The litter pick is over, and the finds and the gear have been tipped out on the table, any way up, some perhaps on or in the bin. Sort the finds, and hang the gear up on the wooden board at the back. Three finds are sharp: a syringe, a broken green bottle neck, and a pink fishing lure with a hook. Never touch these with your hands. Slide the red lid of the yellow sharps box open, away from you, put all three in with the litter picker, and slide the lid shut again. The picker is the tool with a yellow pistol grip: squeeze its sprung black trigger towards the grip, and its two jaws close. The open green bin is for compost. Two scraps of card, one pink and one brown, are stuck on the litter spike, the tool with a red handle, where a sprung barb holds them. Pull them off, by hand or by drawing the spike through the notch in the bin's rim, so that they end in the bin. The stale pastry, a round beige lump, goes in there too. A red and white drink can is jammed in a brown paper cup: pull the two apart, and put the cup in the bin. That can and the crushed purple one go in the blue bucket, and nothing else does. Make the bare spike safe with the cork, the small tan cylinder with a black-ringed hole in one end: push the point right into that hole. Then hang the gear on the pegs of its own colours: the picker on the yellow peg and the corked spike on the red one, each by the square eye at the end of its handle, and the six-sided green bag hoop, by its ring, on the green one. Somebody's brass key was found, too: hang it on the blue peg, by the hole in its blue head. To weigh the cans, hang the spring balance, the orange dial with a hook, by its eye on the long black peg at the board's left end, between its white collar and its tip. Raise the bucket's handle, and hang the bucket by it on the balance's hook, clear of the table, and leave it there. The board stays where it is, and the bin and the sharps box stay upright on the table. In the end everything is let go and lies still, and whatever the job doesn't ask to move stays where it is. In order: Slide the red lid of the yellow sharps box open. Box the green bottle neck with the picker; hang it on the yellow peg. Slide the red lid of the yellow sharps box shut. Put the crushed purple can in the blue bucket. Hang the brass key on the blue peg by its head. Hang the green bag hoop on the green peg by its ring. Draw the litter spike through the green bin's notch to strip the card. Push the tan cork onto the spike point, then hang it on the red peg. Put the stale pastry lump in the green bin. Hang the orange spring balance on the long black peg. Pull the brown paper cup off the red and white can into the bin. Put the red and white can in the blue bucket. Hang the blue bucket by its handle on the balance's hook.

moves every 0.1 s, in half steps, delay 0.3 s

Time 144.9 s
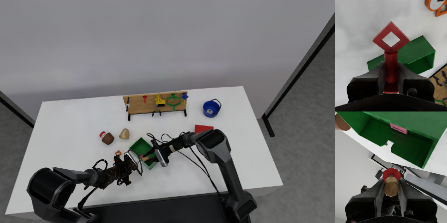C556 R467733339411538475544554428022 L449740331529584546455469584016

hold
R502500500500498500518
R502500500500500500518
R502500500500500500512
R502502496 L487510491494498503490
R502502496 L485512488494498503490
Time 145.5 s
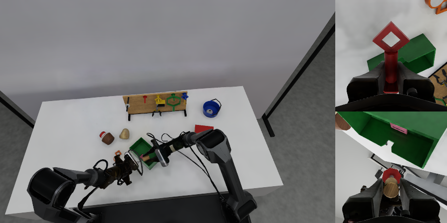C556 R467733339411538474544555429038 L452739332531582548456467584016

R502502496 L485510488494498503490
R502502496 L487510491494496503490
L489508491494496501490
L493506493
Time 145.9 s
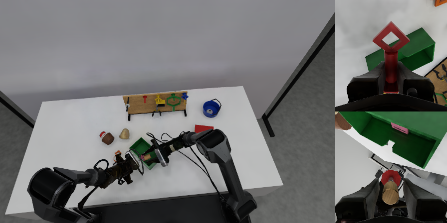C556 R467733339411538474544555429039 L452739332532582548457467584016

L496504496
hold
hold
hold
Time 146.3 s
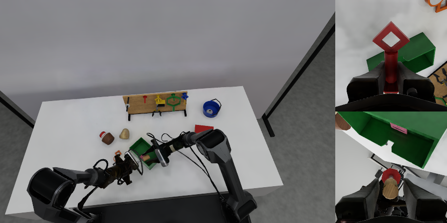C556 R467733339411538474544554429039 L450740331530583547456469584016

R512496505
R523492508
R547482515498506498500
R564474522499514494500
R588466521500536484500 L508488523507516509490
R607466518499556474500 L514474546512530517490
R627470516502574464500 L522456585523550536490
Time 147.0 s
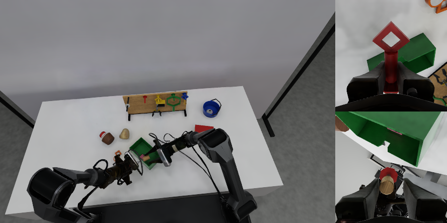C556 R473732339412540475544553427039 L450740331530583547456469584016

R641472520504586460500 L527444611531564549490
R653472521506592460500 L526444621534570562490
R661472520510594463500 L525452619534570568490
R667470518509594469500 L523462615531568575490
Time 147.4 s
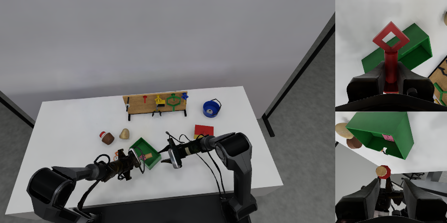C556 R492726339416555504527547416039 L453735341528583547481457588016

R671470515511594473500 L523466613530564579490
R672468513508594479500 L523470615532560585490
R674468509508594485500 L521472615532556587490
R674468505503598492500 L521476615533550590490
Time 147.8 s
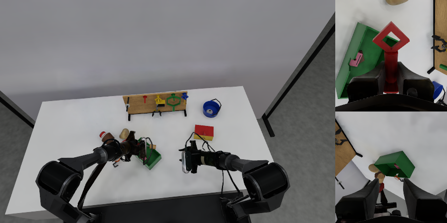C556 R518720339441567545494552415039 L457729361515584553534445577016

R673468501498600500500 L519478616533544592490
R667470496491602505500 L521480617535538594490
R664470492487602511500 L521480619537534594490
R648472490483596514500 L517482610534526584490
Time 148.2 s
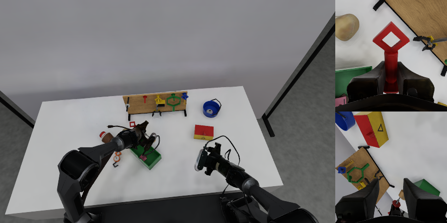C556 R542715340471567568462557427039 L460727377496577563573459555016

R632468489482590516500 L516484602531520573490
R595474489487570515500 L510484579523512548490
R567480490489552513500 L504486561515506530490
R537488494493530509500 L502484540509502515490
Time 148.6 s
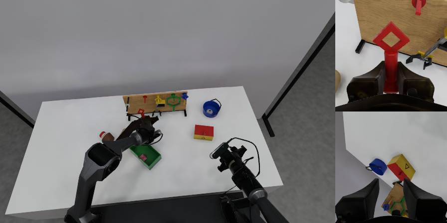C556 R570711338511573568423549459039 L463729398476556579595495532016

R518492498497518506500 L497482530505500509490
R508494499500508502500 L494482518505500507490
R508494501500506502500 L491482511
R508494501 L493484507
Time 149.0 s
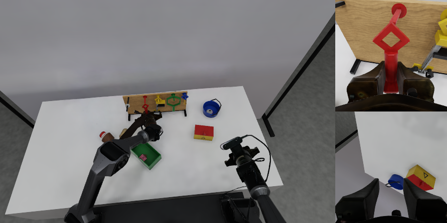C556 R577708337520576562414544474039 L465729405474549583596505528016

R506494501 L495484508
R504496502 L495484508
L493484507
L495486508
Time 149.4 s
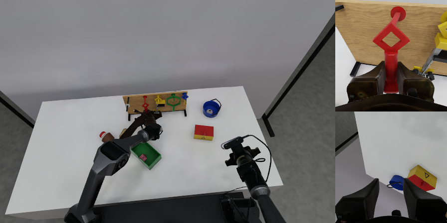C556 R578708337521576561413543476039 L464729406473549583596505528016

L498490504
L500492502
hold
hold
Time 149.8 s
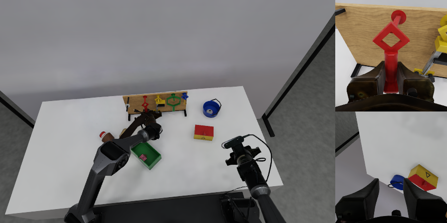C556 R578707337521576562413544476039 L464728406472548583596506529016

hold
hold
L500500502
L498498504
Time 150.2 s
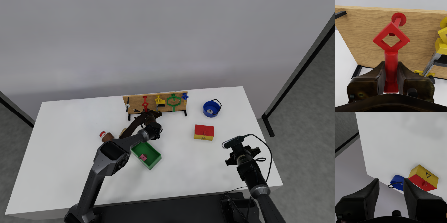C556 R578707337521576561413543476039 L464727407472547584596506529016

L497500506
L497502508
L499504510
L499506510
L501510510
L501512510
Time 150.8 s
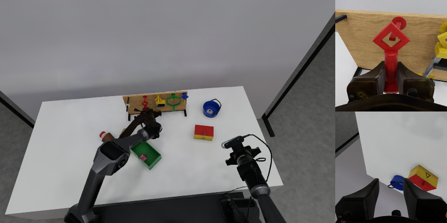C556 R578707337521576561413543476039 L463726408472546584596506529016

L500514516
L500516520
L500516520
L500518520
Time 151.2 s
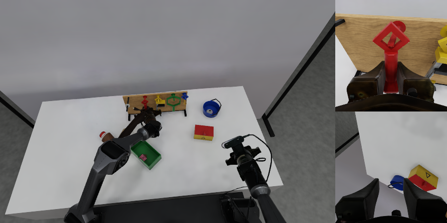C556 R578707337521576561413543476039 L463726410471546584596507529016

L503518514
L503516508
L506514503
L508512501
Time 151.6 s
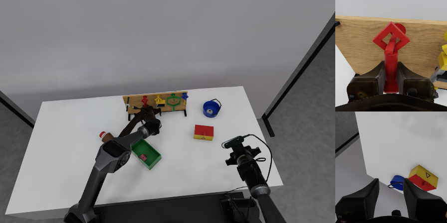C556 R578707337521576561413543476039 L462728414471546584595507529016

L508510499496502496490
L506510499
L506510499
L506508499
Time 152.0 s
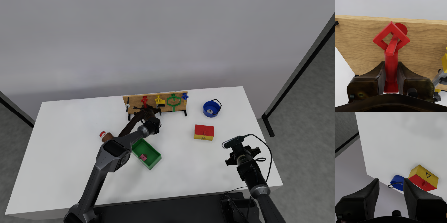C556 R578707337521576561413543476039 L462728415470546584595507529016

L504506498
L502504500
hold
hold
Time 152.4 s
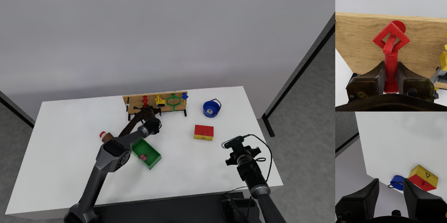C556 R578707337521576561413543476039 L463729414472547584596506529016

hold
hold
hold
L500500500500500500514
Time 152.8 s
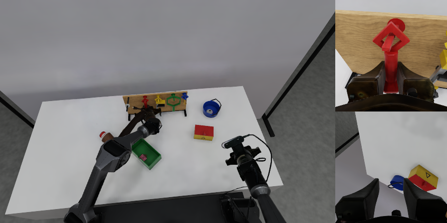C556 R578707337521576561413543476039 L463730414472548583596506529016

L500500500500500500514
L500500500500500500510
hold
hold
hold
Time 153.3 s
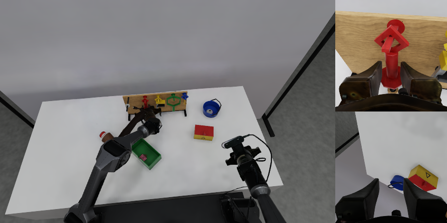C556 R578707337521576561413543476039 L463729414472547584596506529028

hold
hold
hold
hold
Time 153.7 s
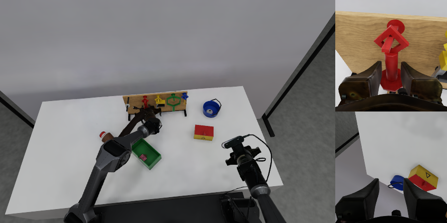C556 R578707337521576561413543476039 L463729414472547584596506529028

L503498486
L507496475
L506490454
L510480441500498498500
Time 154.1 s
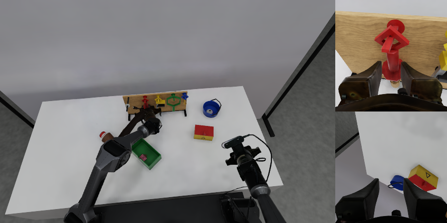C556 R578707337521576561413543476039 L463730414472548583596506529028

L493464427498492498507
L470452421496486496507
L430446413491476491514
L403446406487466485511
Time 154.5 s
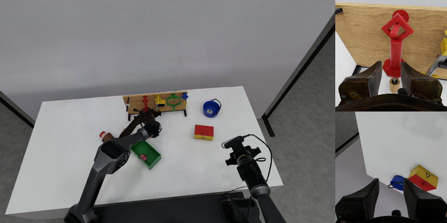C556 R578707337521576561413543476039 L463728406472550582595506529032

L385456400482456478517
L375464397480448474512
L374482393475440469516
L376496389471436465511
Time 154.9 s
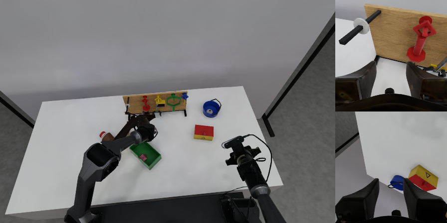C556 R578707337521576561413543476039 L451718392465557574590501543051

L395518397468430459517
L413534405464428454512
L444556432463428450513
L472568457463430446508
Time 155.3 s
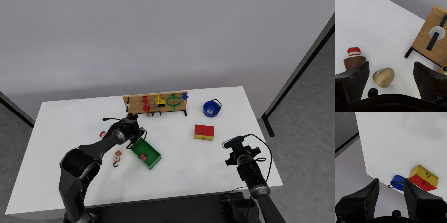C556 R578707337521576561413543476039 L434715378456571555573493568070

L506582499466434440506
L526598525466440438500
L542602548472450441500
L550600561477458446500
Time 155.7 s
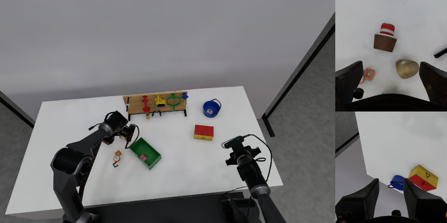C556 R578707337521576561413543476039 L424723369464591522537492593086

L543576552486472460500
L535554538491484471500
L523526516493492485500
L512510503497496494500
